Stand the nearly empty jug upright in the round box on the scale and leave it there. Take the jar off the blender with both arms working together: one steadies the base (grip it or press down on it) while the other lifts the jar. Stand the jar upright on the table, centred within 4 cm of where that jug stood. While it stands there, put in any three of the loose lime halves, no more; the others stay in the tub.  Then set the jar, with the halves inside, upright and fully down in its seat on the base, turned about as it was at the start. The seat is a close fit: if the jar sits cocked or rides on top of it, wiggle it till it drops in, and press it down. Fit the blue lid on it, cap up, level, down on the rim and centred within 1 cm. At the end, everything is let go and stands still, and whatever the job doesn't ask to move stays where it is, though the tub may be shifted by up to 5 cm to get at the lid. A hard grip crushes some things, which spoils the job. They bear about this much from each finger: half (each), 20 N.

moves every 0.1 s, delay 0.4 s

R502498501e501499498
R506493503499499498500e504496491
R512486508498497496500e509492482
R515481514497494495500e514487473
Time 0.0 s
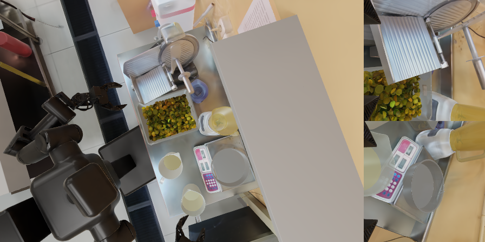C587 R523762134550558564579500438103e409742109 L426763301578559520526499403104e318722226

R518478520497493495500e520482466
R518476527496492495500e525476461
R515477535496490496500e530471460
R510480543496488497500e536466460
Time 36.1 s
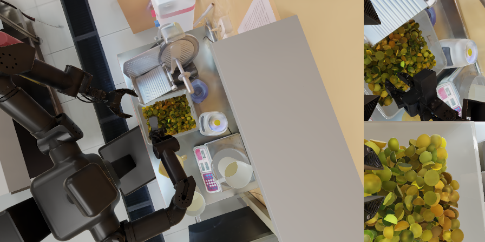C587 R463814260493593537599501517040e500711173 L441758283566573482474499403103e359637300

R500499500500499500494e499506497
R499500500500500500494
R499501499500500500494
R499501499500500500494
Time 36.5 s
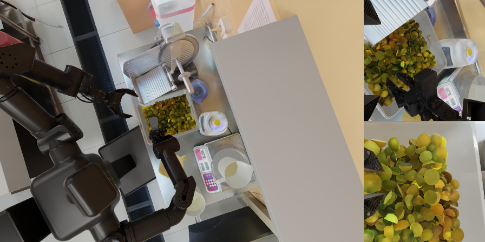C587 R463814260493593536599500517033e500711173 L441758283566573482474499403103e359637300

R499501499500500500494
R500500499500500500494
R500500500500500500494
R500500500500500500495
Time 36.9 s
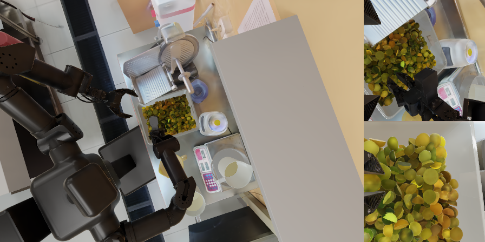C587 R463814260493593537599500517027e500712173 L441758283566573482474499403103e359637300

R500500500500500500507
R501493499
R501486498
R503467495
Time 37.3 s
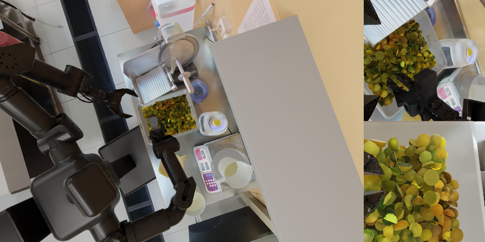C587 R463814260493593537599501517025e500713172 L441758283566573482474499403103e359637300

R505454491
R512447482498499500500
R515448473496499500500
R521452466495500499500
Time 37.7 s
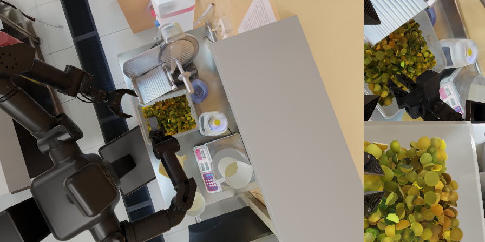C587 R463810258493593536599501517025e501710171 L441758283566573482474499403103e359637300

R522457461494500500500
R525467455493500500500
R526474451492499500500
R525483447491499500500
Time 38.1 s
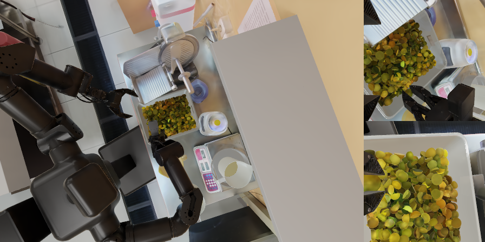C587 R466791248491595531598504517025e507700164 L441758283566573482474499403103e359637300

R525487447492500500500
R523493445492500501500
R523496445491500501500
R520497453492500501500e498483473
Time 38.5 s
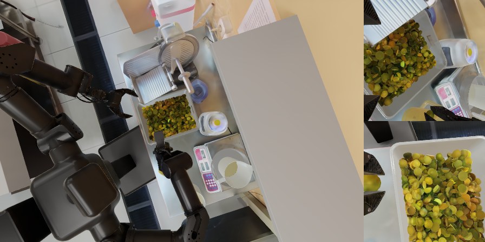C587 R473781231490597520598507518025e511690153 L441758283566573482474499403103e359637300

R517498462494500500500e497482477
R512498474496500499500
R508499483
R503499493
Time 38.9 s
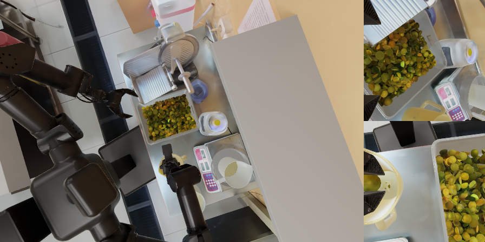C587 R482777208488599508598510518025e511685138 L441758283566573482474499403103e359637300

R501499498e500494500
Re500494503
hold
hold
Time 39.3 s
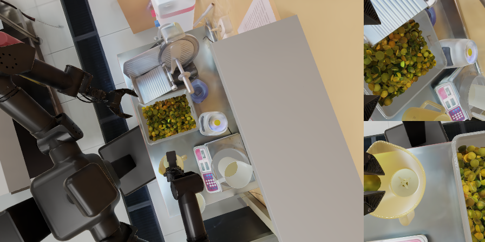C587 R487777197488599502598512517025e510680131 L441758283566573482474499403103e359637300

hold
hold
hold
hold
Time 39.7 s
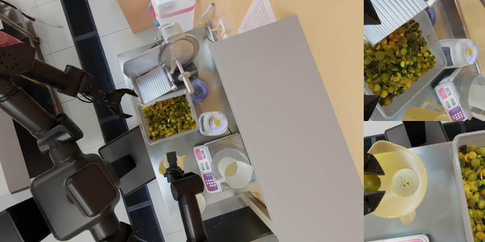C587 R487777196488599502598512517025e510679131 L441758283566573482474499403103e359637300

hold
R499507499
R498515499
R494534497
R492548497e501520509
R489559494e501526512
R489562492
R488562492
R488560492
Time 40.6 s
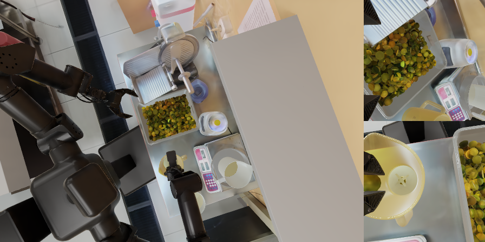C587 R487786197489599503598510517025e510683132 L441758283566573482474499403103e359637300

R490550493
R491541493
R494528496
R495519496
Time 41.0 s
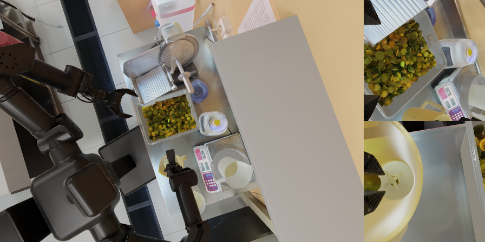C587 R485809197489599503598510518025e510694136 L441758283566573482474499403103e359637300

R497509498
R498504498
hold
hold
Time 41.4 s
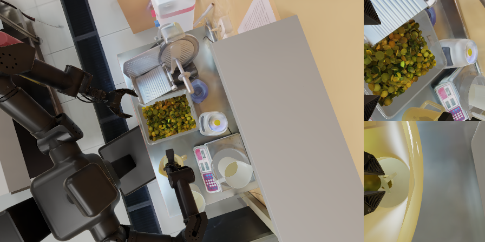C587 R482823195488599502598511517025e509702139 L441758283566573482474499403103e359637300

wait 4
R501500500499500500514
R501500500499500500511
R501495500500500500508
R501490500
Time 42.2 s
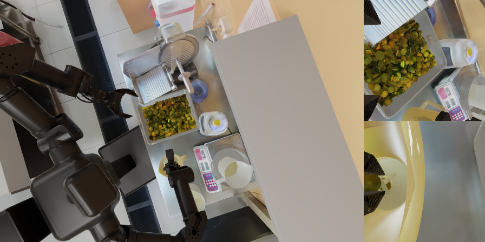C587 R482825195488599502598512517025e508704140 L441758283566573482474499403103e359637300

R505470502
R507453503
R512439507
R512433507
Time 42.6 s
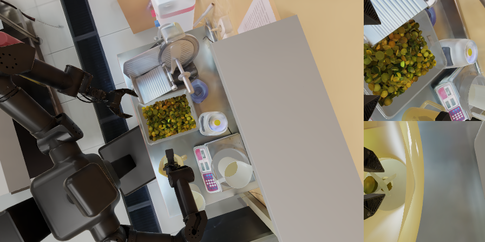C587 R482824195488599501598512517035e509702139 L441758283566573482474499403103e359637300

R514430508
R514430508
R505442521504499498500
R497454535508498497500
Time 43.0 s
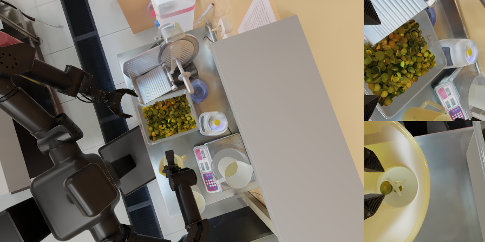C587 R482809194486599500598513517035e510695136 L441758283566573482474499403103e359637300

R482483547510495498500
R474506556512494499500e503504534
R467522555511494500500e502516539
R469527551510495500500
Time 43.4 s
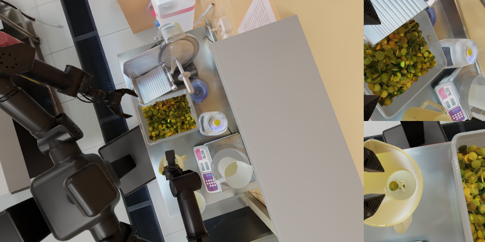C587 R484781200487599503598512517035e511681135 L441758283566573482474499403103e359637300

R467531550509495501500
R467532549509495500500
R471530541508496500500
R475528534507496501500
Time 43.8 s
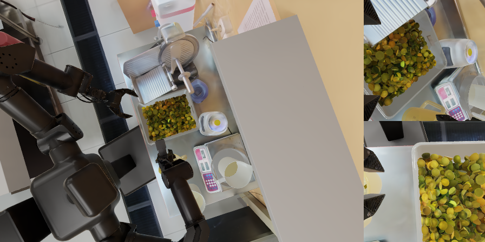C587 R475783222489597520596505526035e511682147 L441758283566573482474499403103e359637300

R484520522504498501500
R488513512502499501500
R495506506
R498503501
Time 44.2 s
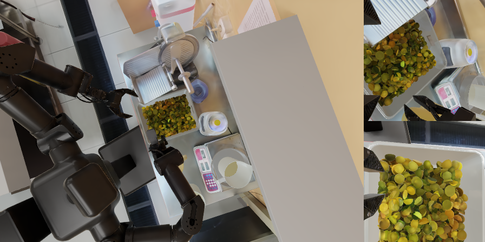C587 R465793240488594531595501532035e510693159 L441758283566573482474499403103e359637300

hold
hold
hold
hold
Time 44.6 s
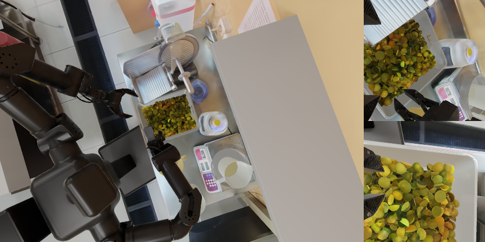C587 R460799247487593535594500534035e507699164 L441758283566573482474499403103e359637300

R499505502
R498510503
R496520505
R495528507
R494529506
R495525504
R497517503
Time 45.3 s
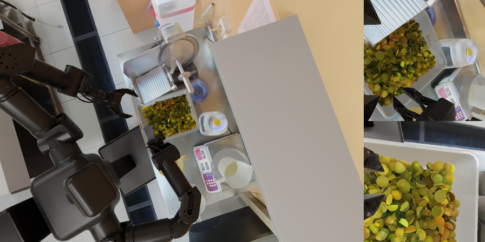C587 R460802248487593536594500534035e507700165 L441758283566573482474499403103e359637300

R498512502
R499506501
R499503499e498506498
Re499505498
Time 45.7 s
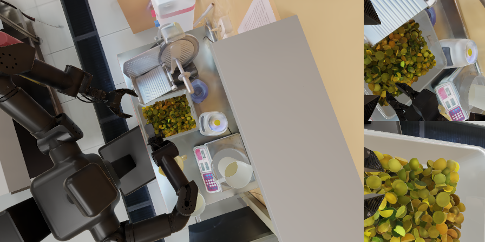C587 R459812251487593536594500534035e504706169 L441758283566573482474499403103e359637300

hold
hold
hold
hold
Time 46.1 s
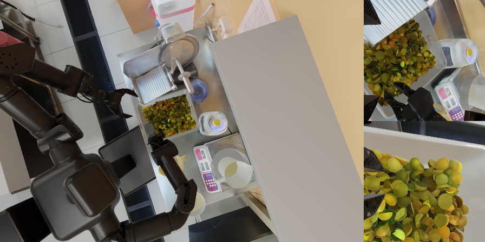C587 R458814251487593535594500534035e503708169 L441758283566573482474499403103e359637300

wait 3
R500499500500500500495
R500499500500500500495
R500499500500500500494
R500500501500500500494
R500499501500500500494
R500499501500500500494
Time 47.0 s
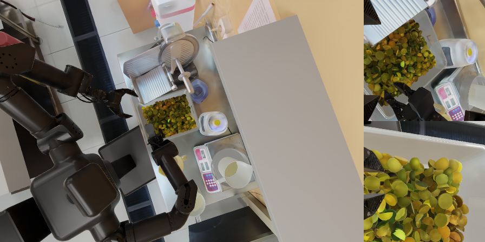C587 R458814251487593535594500534033e503709169 L441758283566573482474499403103e359637300

R500499501500500500494
R500500500500500500494e499505498
R500500500500500500494e499505498
R499501499500500501494
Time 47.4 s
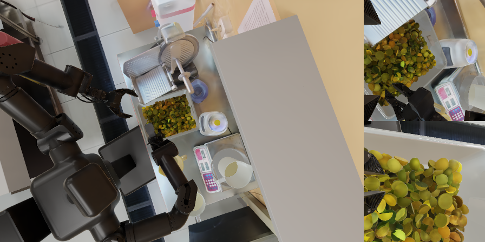C587 R458814251487593535594500534027e503709169 L441758283566573482474499403103e359637300

R500501499500500500494
R501501499500500499494
R500500499500500500494
R499500500500500500495
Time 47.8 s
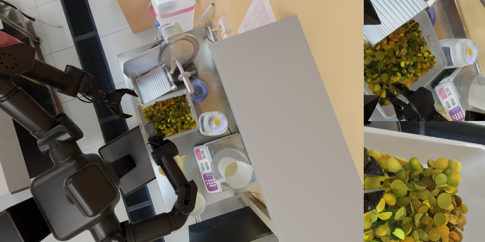C587 R458814251487593535594501534019e503709168 L441758283566573482474499403103e359637300

R500500500500500500495
R500500500500500500507
hold
R500492499
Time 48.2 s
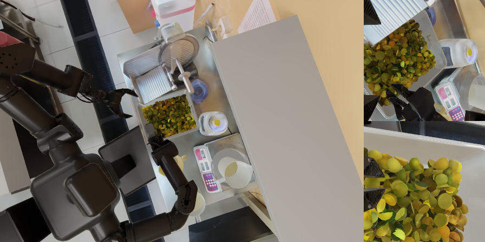C587 R458814251487593535594500534016e503709168 L441758283566573482474499403103e359637300

R501484498
R505465495
R508451491499500499500
R516444483497499499500
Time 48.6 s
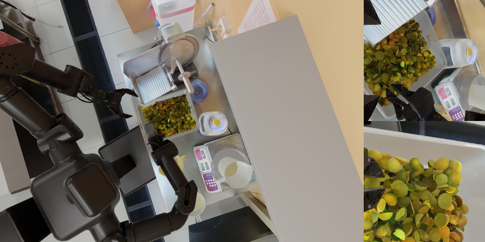C587 R458813251487593535594501534016e503709168 L441758283566573482474499403103e359637300

R521444476496499499500
R527451467494500498500
R529457462493500498500
R532469455492500499500
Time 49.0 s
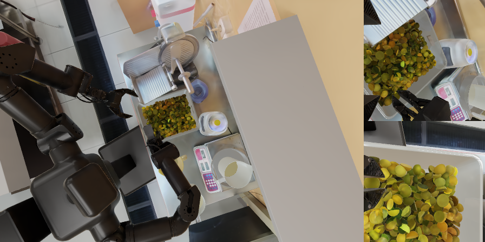C587 R458802247486593533594502533016e506703165 L441758283566573482474499403103e359637300

R534477450491500499500
R534486447490500498500
R534491447490499498500
R528496453491500499500
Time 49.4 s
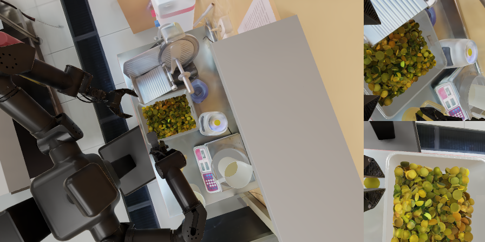C587 R468782230486597522594506534016e511687154 L441758283566573482474499403103e359637300

R524497461493501500500
R516498473495500500500e497485485
R510499483497500499500e498484493
R506499492
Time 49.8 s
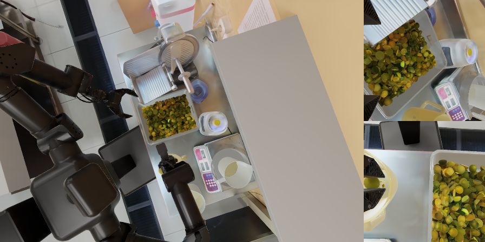C587 R481777209487599508593510534016e511679141 L441758283566573482474499403103e359637300

R503499497
hold
hold
hold
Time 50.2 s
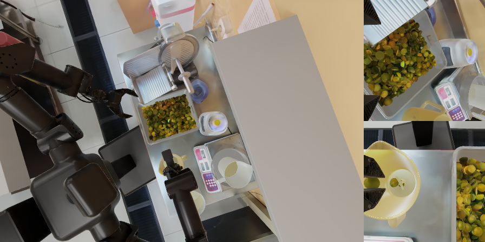C587 R486777199487599501593512534016e511675135 L441758283566573482474499403103e359637300

R499507500
R498514500
R495533498
R494547497
R490559494
R489563494
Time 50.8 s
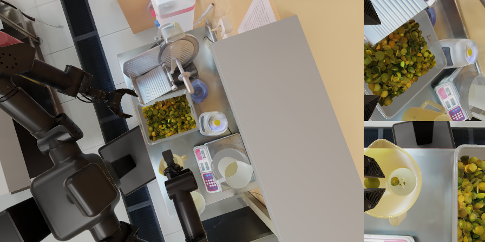C587 R487778199488599502594511534016e511676135 L441758283566573482474499403103e359637300

R488562493
R488559493
R490549494
R491540494
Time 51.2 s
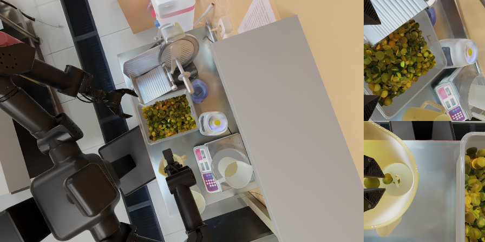C587 R486793200489599503594510534016e511684137 L441758283566573482474499403103e359637300

R495527497
R496518497
R498509499
R498504499
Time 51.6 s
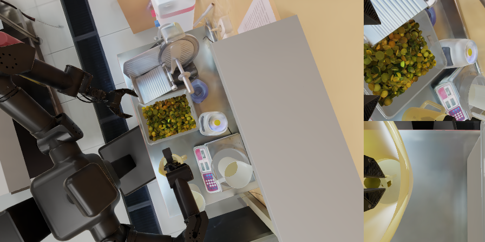C587 R483816198488599502594511534016e510697142 L441758283566573482474499403103e359637300

hold
hold
hold
R499501500500500501527 L500501499500499501500
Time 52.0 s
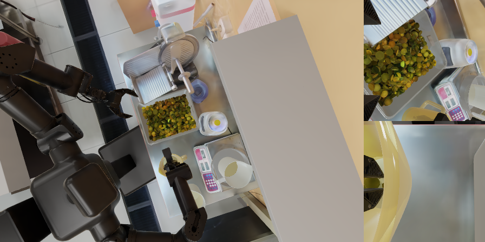C587 R482824197488599501594511534016e509701143 L441758283566573482474499403103e359637300

R499500500500500501527 L501502497501499502500
R501495500500500500521 L503505491501498505500
R502491500500500500507 L504508488500497508500
R504471502 L505512481500496511500
R506454503 L506516479501494513500
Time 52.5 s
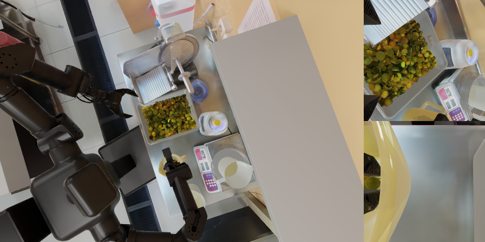C587 R481824197487599501593512534028e509701143 L441759283565574483475500403103e360637300

R511439507 L507520473501494513500
R512433507 L508523472500493513500
R513430509 L507529471499491512500
R512429508 L506533474500490512500
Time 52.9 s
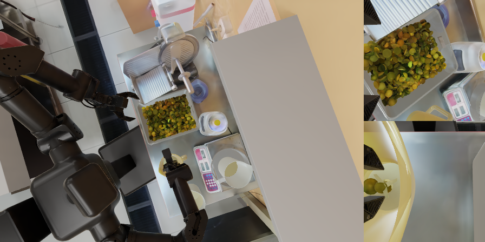C587 R481817196486599500593513533042e510697142 L442763279556582489483498402103e366637302

R517443504507508499500 L504539477499489510500
R521457500511517500500 L504541480499489507500e542554517
R521479493513523502500 L499543485499488505500e530558515
R520492494515524503500 L499542488498488503500
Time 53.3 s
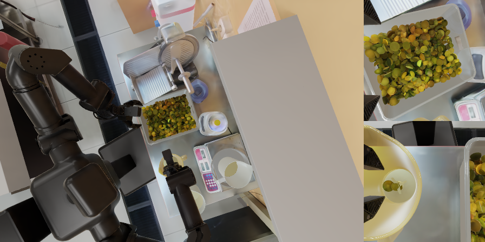C587 R484791197486599500593514533042e511684135 L446772271543590498498499400103e382645308

R516502489514524504500 L497539492499490501500
R515505488514524504500 L497534495500491500500
R511506489512521504500 L495528495499493501500
R509506489510519504500 L497522496499494501500
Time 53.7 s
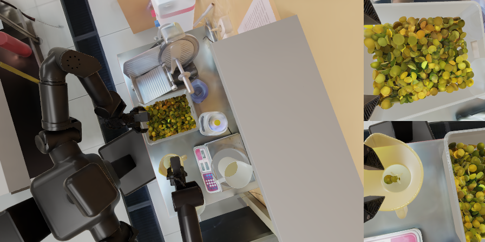C587 R492777197487597519599511512042e506678117 L450787267536593506515500401103e398663314

R506504493507512503500 L499514498500496500500
R503503494504508501500 L498509498
R500501498502503501500 L498505499
R498501499 Le497505501
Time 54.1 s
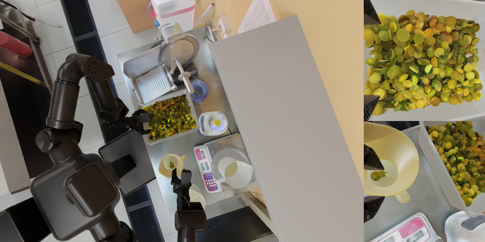C587 R498778194492591540597516483042e494683097 L450798265536593510527500404103e405678315

Le497504501
hold
hold
hold
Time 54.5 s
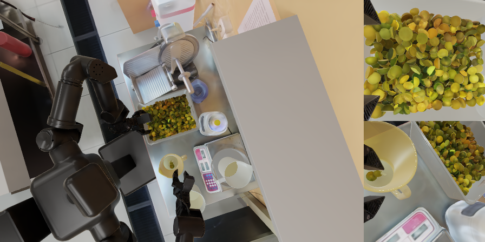C587 R499779192494589546595519475042e488685091 L450801265536593510529499404103e406682315

R500503501 L500507500500499500500
R500506502 L499514500
R500514504 L497526499
R501520506499500499500 L495535497500499500500
R499526506 L486527494
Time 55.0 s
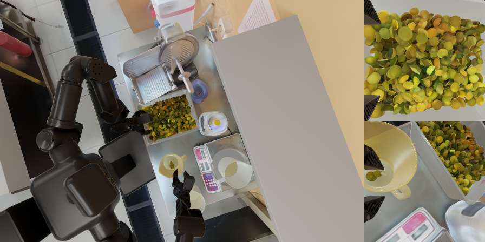C587 R500779192494589546595519475042e489685091 L450802265536593511530499404103e406683315

R499528507498499500500 L477516490
R499526505 L473507491
R499522505 L472504491e485512503
R499519503 L471503491e484512503
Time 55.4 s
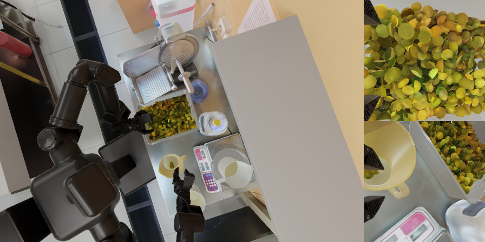C587 R500784194495589546595518475042e491686093 L451810266537592512531500405103e408690313

R499517502 L464504489499499504500
R500512501 L466505490499500504500
R500508501 L469506492499500505500
R500504501 L478506495499500504500
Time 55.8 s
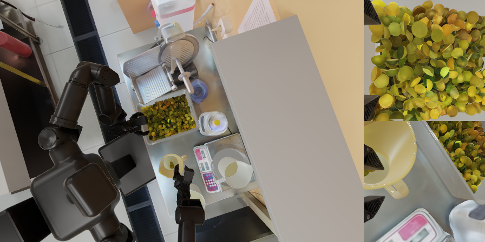C587 R500795197495589544595518476042e496689100 L444813263539591512531499405103e405696314

L484506497500500504500
L487505498500501503500
L488505498500501503500
L488505498500501503500
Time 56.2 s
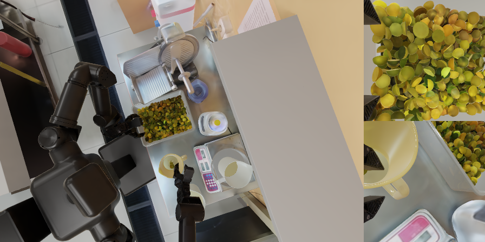C587 R500799198494590544595518476042e497690102 L437812260539591512532499405103e402699314

L488505498500500503500
L488505498500500503500
L488505498500501504500
L489504498500501503500
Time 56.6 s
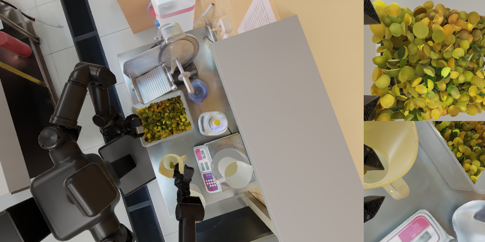C587 R500799198494590544595518476042e498691102 L436813260539591512532499405104e402700314

L489504498500501503500
L489504498500501503500
R500500499500500500460 L489504498499501503500
R500500499500500500460 L489504498499501503500
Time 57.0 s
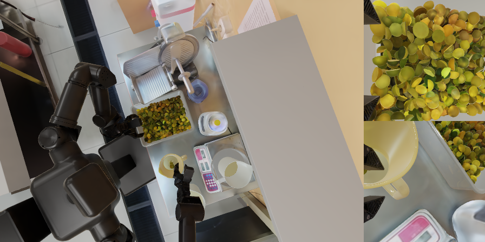C587 R500799198494590544595518476042e498691102 L436813260538592512532499405104e402700314

R500500500500500500468 L489504498500501503500
R500500500500500500488 L489504499500500503500
R500500500500500500488 L489504499500500503500
R500500500500500500488 L489504498500501503500
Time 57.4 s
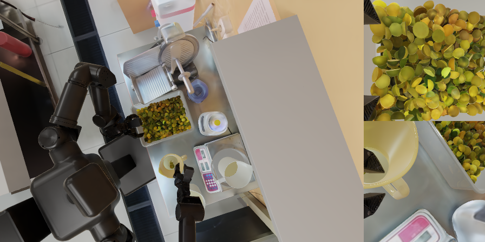C587 R500799198495590544595518476022e498691102 L436813260538592512532499405104e402700314

L489504498500501503500
L489504499500501503500
L489504499500500503500
L489504498500500503500
L489504498500501503500
L489504498500501503500
L490504498
L490504499
R500492500 L491498499
R500483500 L493493500
